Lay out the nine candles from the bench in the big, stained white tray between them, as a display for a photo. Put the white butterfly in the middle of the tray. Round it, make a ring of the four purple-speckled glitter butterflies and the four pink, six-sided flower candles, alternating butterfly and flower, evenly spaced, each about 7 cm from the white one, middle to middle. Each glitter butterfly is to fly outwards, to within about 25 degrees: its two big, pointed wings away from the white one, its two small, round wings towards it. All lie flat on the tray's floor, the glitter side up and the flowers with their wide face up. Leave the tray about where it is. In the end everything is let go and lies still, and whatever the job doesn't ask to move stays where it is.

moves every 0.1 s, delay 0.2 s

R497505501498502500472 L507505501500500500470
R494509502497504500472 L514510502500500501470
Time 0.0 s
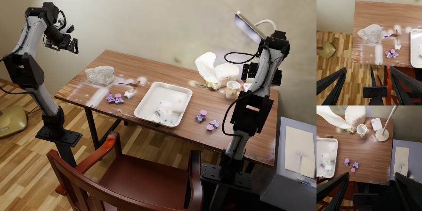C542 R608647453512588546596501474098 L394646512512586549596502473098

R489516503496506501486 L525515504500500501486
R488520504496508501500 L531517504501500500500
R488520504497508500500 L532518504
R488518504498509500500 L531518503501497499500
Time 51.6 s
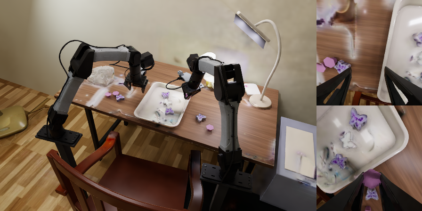C542 R543702495482597519580504559032 L475705512497598519598507479074

R488495520 L472476501500472494500
R487495520 L474476499500472493500
R487495520 L474477498499472493500
R487495520 L473478498499472493500
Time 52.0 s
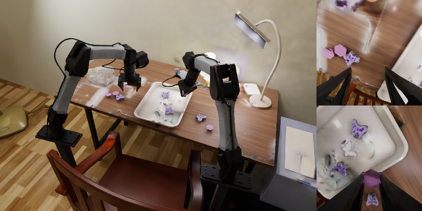C542 R539702500482597519580504559032 L465705511491599514599509506074

R487496519 L473480499500473493500
R487496520 L478485499500474493500
R487496520 L483489499500475494500
R487496520 L491493500502482494500
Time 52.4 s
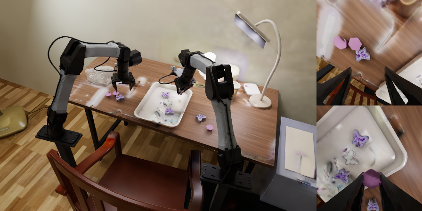C542 R535702505482597519580504559032 L455704510489599506594508533074

R487497519 L496495501503488494500
R491497514 L500490503504493494500
R493501511 L501488505505496494500
R495503510 L501488506506497495500
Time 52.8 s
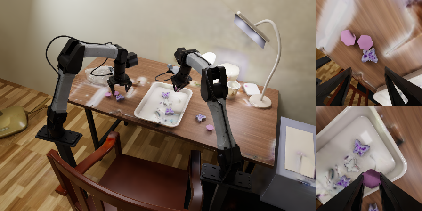C542 R530702510482597519580504559032 L451708507488599500587510548074

R497503509 L500488505505498495500
R498505506 L500488505505499495500
R499504505 L501489506505499495500
R499505504 L501490506505499495500
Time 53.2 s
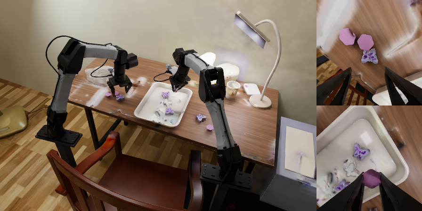C542 R529704512482597519581503559032 L451709507489599500586510549074

R499506502 L501488506506499495500
R501510500500500498490 L500490505506500497500
R503511500499499499490 L501490505506501497500
R503510499 L501489506506501497500
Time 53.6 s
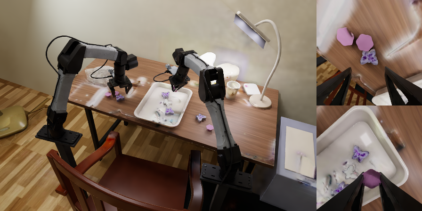C542 R528705513481596521581503559032 L451711507489599500586509550074

R503509500 L501488506506501497500
R503508500 L501487506506501497500
R503508500 L501487506506501497500
R503508500 L501487506506501497500
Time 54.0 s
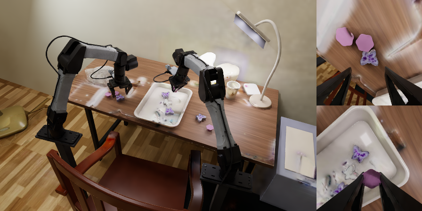C542 R528705513481596521581503559032 L451711507489599500586509550074

R503508500 L501487506506501497500
R503508500 L500486505506501498500
R503508500 L500488504505501498500
R503508500 L500493503503501499500
R503507499 L499498501
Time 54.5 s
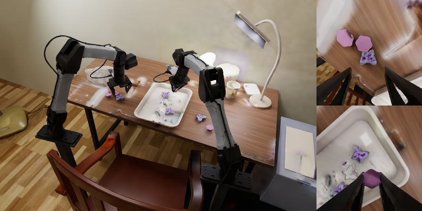C542 R528705513481596521581503559032 L451709508491600504587506550074

R502505499
R501502500
L500498501
L500498502
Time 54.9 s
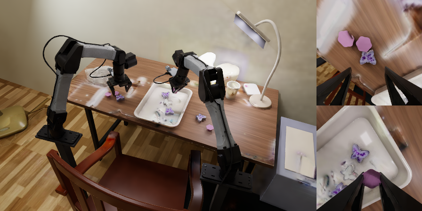C542 R528707513482596520580503560032 L451709509492600505587505550074

L500498501
hold
hold
L500498501
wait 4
R499507500 L500507499
R498513500 L500515498
R498518498 L498520496499499501500
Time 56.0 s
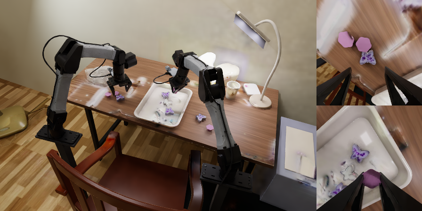C542 R528707513482596520580503560032 L451709509492599506587504549074

R498517497 L497521495
R498512497 L498515497
R498511497 L498515497
R498509498 L500516498
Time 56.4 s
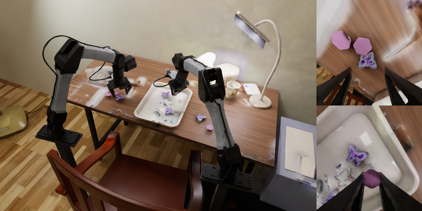C542 R528712513482596520580503560032 L451713509493599507587503549074

R498509498 L499518497
R498507497 L498515497498499502500
R498506497 L498516497498499502500
R498507498 L499517498498499502500
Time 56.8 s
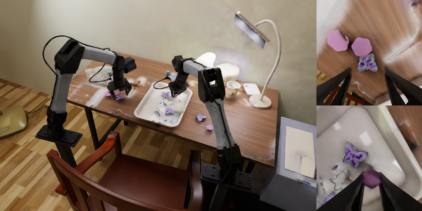C542 R528715513482596520580503560032 L451715509494599508587502549074

R497507498 L499518498497499503500
R499504498 L499515498497499503500
R500500498 L498513498497499503500
L498513498497499503500
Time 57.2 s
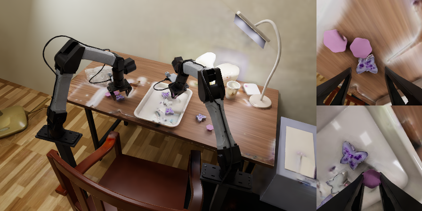C542 R528717513482596520580502560032 L451717509494599509587501549074

L498513498497499503500
L498513498497499503500
L498513498497499503500
L499511499497499503500
L500507499
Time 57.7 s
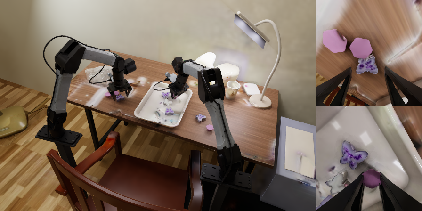C542 R528717513482596520580503560032 L451718509494599508587502549074

hold
L502498502
L502498502
R499498501 L502498502
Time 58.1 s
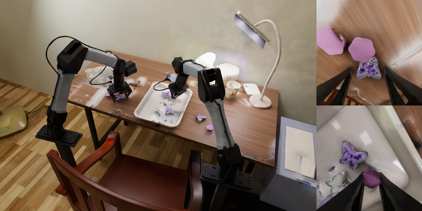C542 R528717513482596520580503560032 L450720508491599506587505549074

R499498501 L502498502
R499498501 L502498502
R499498501 L502498501
R499498501 L503498501
R499498501 L503498502
R499498501 L503498502
R499498501501500500519 L503498502501500499465
R499498501501500500519 L503498502501500499465
R499499501501500500512 L502498502500500499483
R499499501 L501498501500500500493
R499498501 L502498501500500500493
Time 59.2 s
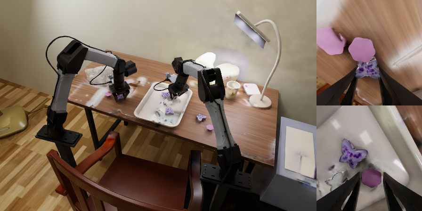C542 R529718513483597519580503560049 L450720508491599506587505549046

R498499501 L502498501500500499493
R496478506504500502500 L507481507503500496490
R495456512508500503500 L512465511506500494490
R494440512509500503500 L514449510506502494504
R495432510508500503500 L512438507505504494500
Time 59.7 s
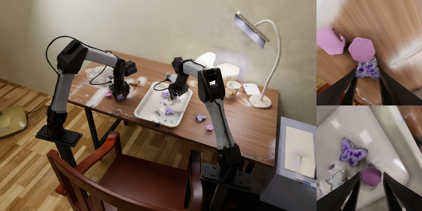C542 R529716512483597519580503560049 L451720508492599506587504549046

R499437503507507502500 L516438503506512494490
R501444501507513502500 L522442500506520493490
R508468489502519501518 L524462495504526496504
R512477485502522501518 L523479491502529498500
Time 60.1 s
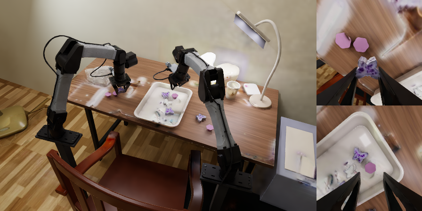C542 R529701513483596522582501557049 L453706510493599507589503546046

R516485479501525500509 L522490490500529499490
R519491475500526500500 L522497489498530500490
R519495474500527500500 L523501490497530501504
R520495474500527500500 L523505488497530501500
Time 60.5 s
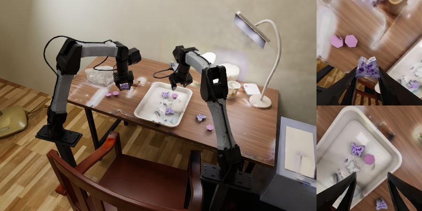C542 R532699508490597522592501539067 L460701508496599510598501521046

R520490476501527500500 L525502489497530500490
R520486478502527500500 L527498490498530498490
R520485480504528501500 L528495492499530497504
R520485480504528501500 L527496491499531498500
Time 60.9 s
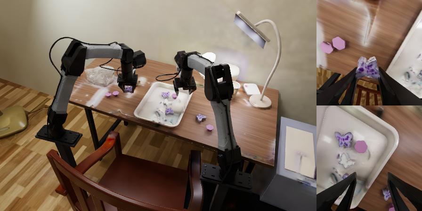C542 R539702499498598519599500514067 L466703506496600509600504494046

R522487479504528501500 L527496491499531498490
R524488479503529501500 L527497490498531498490
R526489480503529501500 L527497490498530498504
R526489480503529501500 L527497490498530498500
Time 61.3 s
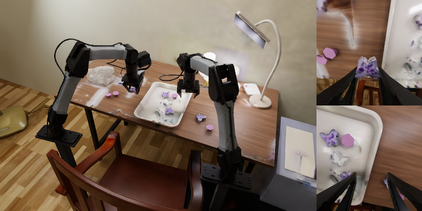C542 R544700492503598518599499488067 L473703504499599510594504466046

R527490478503529501500 L527497490498531498490
R528490477503530500500 L527496489498531498490
R527490476503529500500 L527496489499531498504
R526491476503529500500 L527497489499531498500
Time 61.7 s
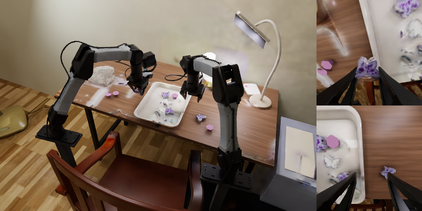C542 R549700485508598516593499462067 L480703503501600509581504442046

R526493476503529501500 L527497489498531498490
R525494477502529501500 L527498489498531498490
R522498480502528501500 L528498489498531497504
R519502484503527500500 L527497488498531497500
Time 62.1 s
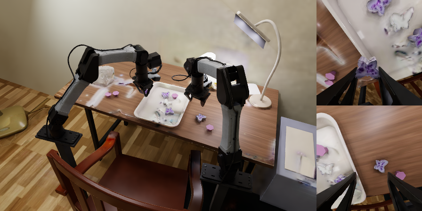C542 R555699479512598514579499439067 L488703501503600508561504421046

R514506489503520500500 L527497488498531497490
R511508493502513500500 L527499488498531497490
R509506497503508500500 L524504489498530497504
R508505498503505500500 L520508490498528497500
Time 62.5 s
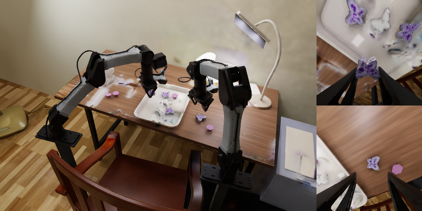C542 R559701474514599509564498423067 L495703499505600506537504407046

R508503497502503499500 L513507490498521497490
R508503498502502499500 L509506491498514498490
R508503498502502499500 L506506491497509498504
R508504498502502499500 L505507492497506498500
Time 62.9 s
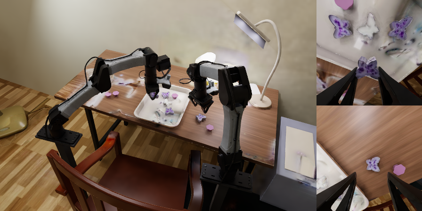C542 R559704474514599510561499421067 L499706498506600504515503401046

R508503498 L504506491497505498490
R506503498 L502500493498503498490
R504504497501500500500 L502494496499502497504
R503506497 L502491498499501496500
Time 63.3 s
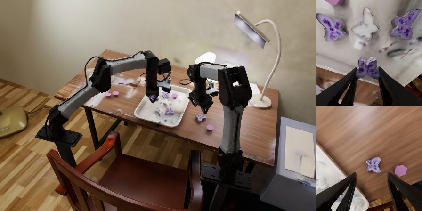C542 R559705474514598510561500421067 L499711498504600503511503401046

R503505496 L503488498500501496490
R503503496 L503485498500501495490
R504502497 L504482498500501495504
R504502497 L503481498500501495500
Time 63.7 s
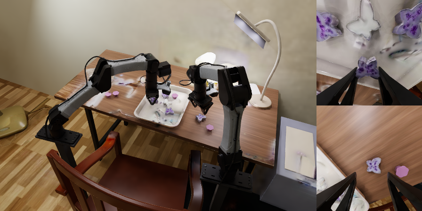C542 R559706474514598510561500421067 L499714497503600502511502401046

R504501497 L504479498500501495490
R504501497 L504479498500501495490
R504501497 L504479498500501495504
R504501497 L505479499500501494500
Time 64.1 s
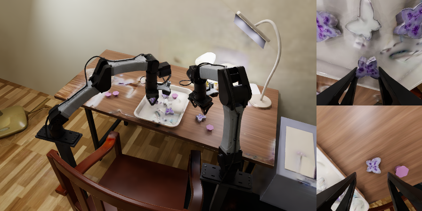C542 R559706474514598510561500421067 L499715497502600502511502401046

R504501497 L505479499500501494490
R503500498 L505479497500501495490
R502498500 L505479497500501495504
R502496501 L505479498500501494500
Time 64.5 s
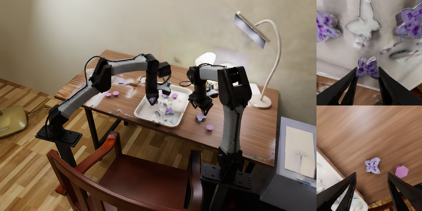C542 R559707473514599510561499421067 L499715497502600502511502401046

R501496501 L506479499501501494490
R501496501 L504479498500501495490
R500500500500500500500 L500500500500500500504
hold
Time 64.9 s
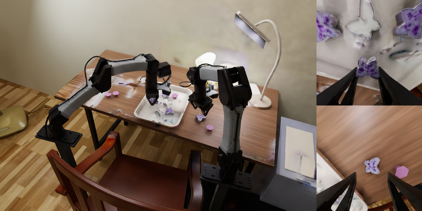C542 R560708473514599509561499421067 L499715497502600502511502401046

L500499499500500500490
hold
L500499499499500500504
hold
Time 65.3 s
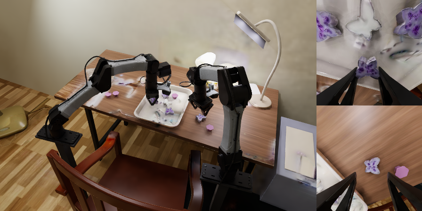C542 R560708473514599509561499421067 L499715497502600502511502401046

R503507500 L502502499498501497490
R506514500 L504506499498501495490
R508519498500499500500 L502507498497502495504
R509520497 L502497499498502494500
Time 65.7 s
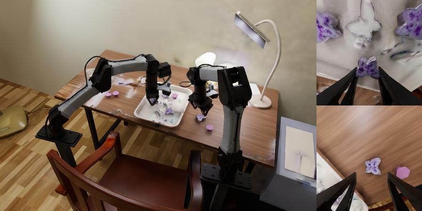C542 R559709473514598511561500421067 L499717498502600503511502401046

R507514496 L502494499497501494490
R504512497 L501496499497501496490
R502512499 L500497498497501497504
R502514499 L500499498498501497500
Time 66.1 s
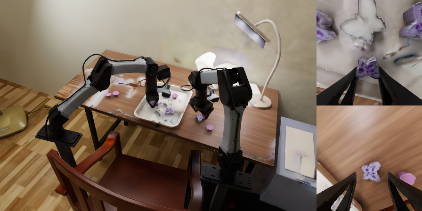C542 R561713473514598511561501421067 L499720498505600503510502401046

R503515498 L500500498498501497490
R503516498 L500501498497501498490
R503515498 L500502498497501498504
R501511498 L501501498498501499500
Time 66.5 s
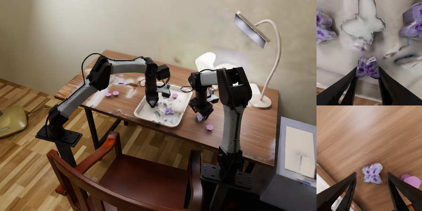C542 R561716473513598513561502421067 L499720498506600503510502401046

R500506498498500500500 L501499497499501499490
R500505498 L502499497
R500505498 L502499497498501499504
R500505498 L501499498
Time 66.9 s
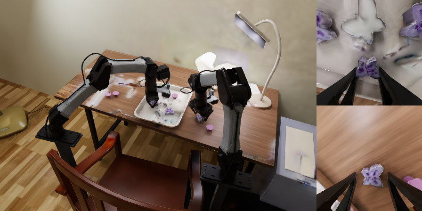C542 R561717473513598512561502421067 L499720498506600503510502401046

R500505498 L502499498499501499490
R500505498 L502499497
R500505498 L502499497499501499504
R500504499 L501499498
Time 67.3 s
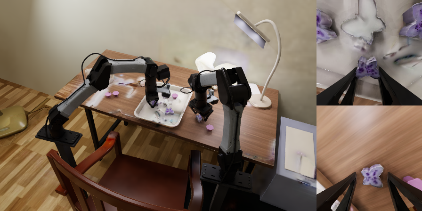C542 R561717473513598512561502421067 L499720498506600503510502401046

R500503499 L501499498499500499490
R500502500 L501499498
L501499498499500499504
L501499498
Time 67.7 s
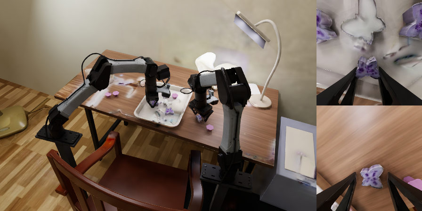C542 R561718473514598511561501421067 L499720498506600503510502401046

L501499498498501499490
L501499498
L501499498499501499504
L502499497
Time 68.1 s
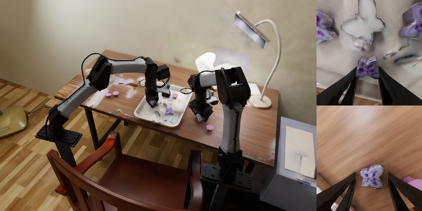C542 R561718473514598511561500421067 L499720498506600503510502401046

L502499497499501499490
R500500500500500500460 L501499498499501499514
R500500500500500500460 L501499498498500499515
R500500500500500500475 L501499498498500499510
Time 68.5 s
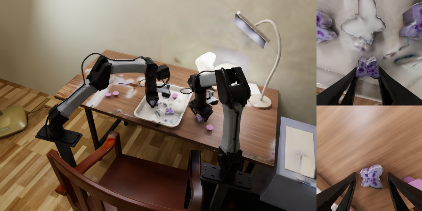C542 R561718473514598511561500421057 L499720498506600503510502401048

R500500500500500500483 L502499498
R500500500500500500483 L502499497
R500500500500500500483 L502499497
R498484507504500501490 L507479500500501495500
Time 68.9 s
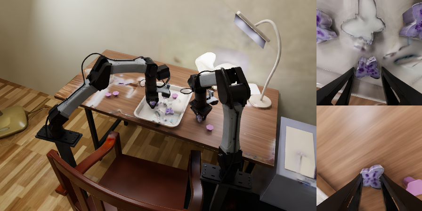C542 R561718473514598511561500421039 L499720498506600503510502401060

R496467513507500502490 L511460503502501492500
R495451514507498502490 L512443503502501491500
R494437516509497502490 L509435502502501492500
R487435521510490503490 L496440506501496492500
R481441523509484503490 L485455510500491492500
R480461521506482503490 L468475510497488496500
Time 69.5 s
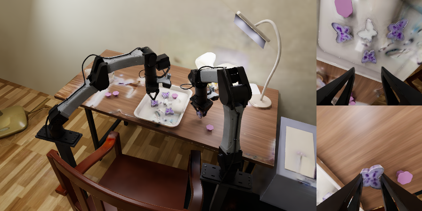C542 R561709474513598511562500422039 L501703499511599506510504401060

R479477518504482502490 L461476511498487493500
R479489514501482501490 L459478508498488492500
R483493510500486500490 L472480502498492494500
R484495510500487500490 L473486501498493494500
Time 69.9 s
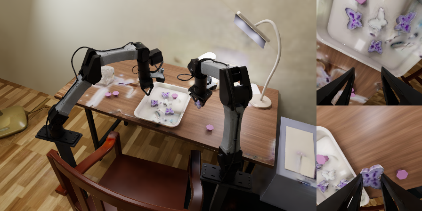C542 R557700479509598517573505431039 L490700503511599506521504402060

R484494512501486500490 L470492502498493494500
R482494514501485500490 L461492504498491494500
R484493512501487500490 L470486505499492494500
R483493512501487501490 L471485505499492493500
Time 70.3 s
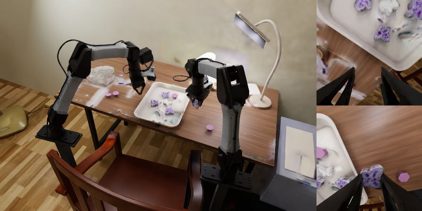C542 R554701481509599514580502440039 L479701505511599506529502404060

R482493514501486501490 L470488504500493493500
R481493515501485501490 L463490505499492493500
R483493512501487501490 L473489504500494494500
R483492512502487501490 L473487504501494493500
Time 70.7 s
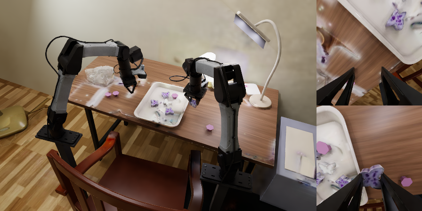C542 R551703484507599514586501450039 L467701507512599507538502408060

R481490515503486501490 L471488505502495492500
R479490517503484501490 L463487507502494492500
R482490513502488501490 L475486506502496493500
R483490512502487501490 L476488505502496493500
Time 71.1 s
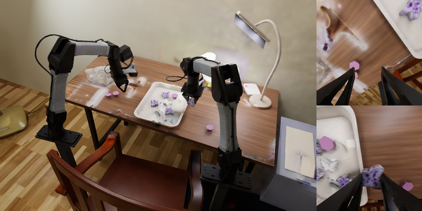C542 R549703486506599513591500458039 L457701510514599509546501411060

R481490515502486501490 L472490505502495492500
R479490517502484501490 L464491506502494492500
R475491520503481502490 L466493508503491492500
R473491521503479502490 L472497506503489491500
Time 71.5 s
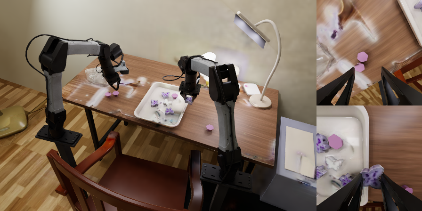C542 R545703490504599514596500471039 L444701513516598512555501416060

R472491522502477502490 L485502500502492493500
R472491521502477501490 L494503497501496494500
R477491516502481501490 L502499496501498495500
R480495512503482502490 L503498497500499495500
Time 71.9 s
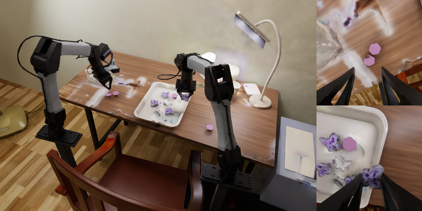C542 R540703496501599514599500488039 L434703516518597517563502423060

R482498510503482502490 L503497498501499495500
R484497509502485502490 L503497498501500495500
R486499507502489502490 L503499497500500495500
R488498505503493502490 L503499497500500495500
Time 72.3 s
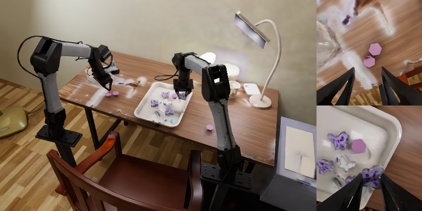C542 R536705499499599514600500504039 L434705516518597517564502423060

R489499504503495502490 L503500497500500496500
R491499501502496501490 L503499497500500496500
R494502499 L503499498500500496500
R497504498500499500490 L503500497501501497500
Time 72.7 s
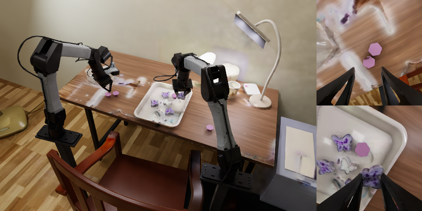C542 R535706502497599516600501510039 L434706516518597518564502423060

R499504499 L503501497
R498503499 L503500496
R498501499 L503498497
R497501498 L503497497
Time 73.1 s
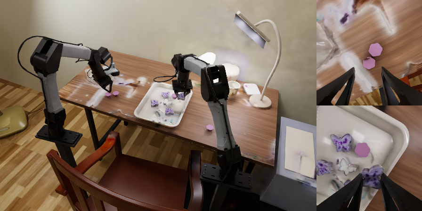C542 R535707502497599516599501510038 L434707516519597518564502423060

R497500498 L503497498
R497500499 L502497498
R497499499 L502497498
R497499499 L502497497
